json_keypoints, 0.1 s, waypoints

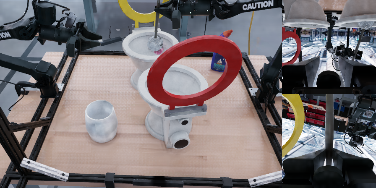R 140 5 359, 15 98 -10, -97 13 -22, 12. L -2 219 301, 0 -99 -16, 100 0 -1, 40. Camera -760 40 741, 74 3 -67, 3 -100 0
{"right": {"points": [122.1, -113.5, 370.7, 155.9, 2.5, 362.6, 124.5, 6.6, 355.4]}, "left": {"points": [-2.0, 337.3, 320.6, 28.0, 219.0, 300.6, -31.7, 218.8, 301.4]}}

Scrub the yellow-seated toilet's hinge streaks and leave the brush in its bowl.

{"right": {"points": [105.6, -107.4, 373.3, 133.7, 9.3, 363.5, 114.3, 11.9, 359.2]}, "left": {"points": [-1.9, 337.1, 320.0, 28.3, 218.9, 299.9, -31.5, 218.6, 300.7]}}
